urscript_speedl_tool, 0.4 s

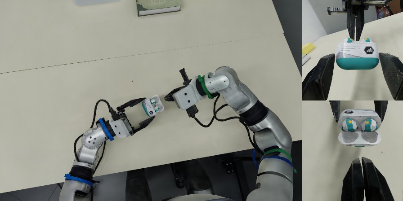R 53 634 174, -74 66 -10, -44 -38 81, 0. L -9 634 141, 87 1 49, 45 37 -81, 53. Camera 747, 0 97 25, 100 0 0

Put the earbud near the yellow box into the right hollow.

speedl(in_tool([0.004, 0.000, 0.020, -0.01, 0.03, 0.00]), a=5) # right
rq_move(255) # right
speedl(in_tool([0.000, 0.000, 0.000, 0.00, 0.00, 0.00]), a=5) # left
rq_move(215) # left
